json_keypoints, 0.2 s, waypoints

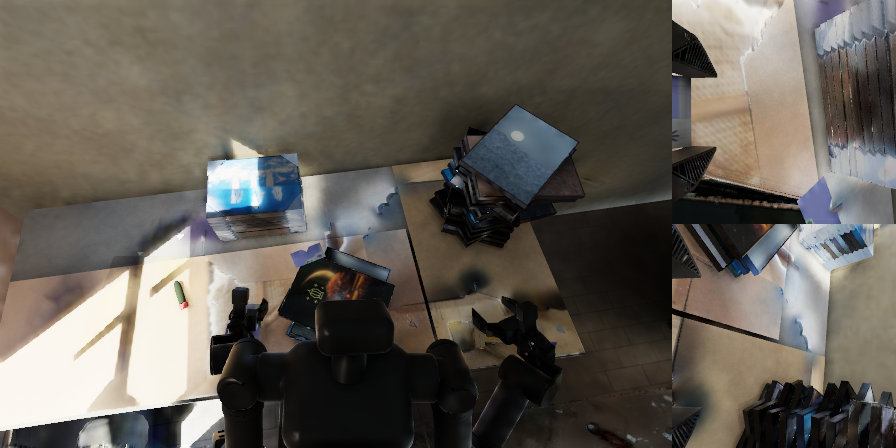R 264 -450 306, 75 30 -59, 36 -93 -2, 103. L 295 309 169, 65 -1 -76, -3 -100 -1, 63. Camera -101 36 1538, 46 -1 -89, 1 -100 1
{"right": {"points": [173.5, -485.9, 376.8, 241.3, -392.4, 307.3, 285.7, -507.1, 305.2]}, "left": {"points": [216.0, 311.1, 259.2, 293.2, 268.0, 168.2, 295.8, 350.7, 168.8]}}

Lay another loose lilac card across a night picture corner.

{"left": {"points": [226.6, 300.2, 269.9, 309.1, 266.4, 180.6, 304.1, 343.9, 180.5]}}
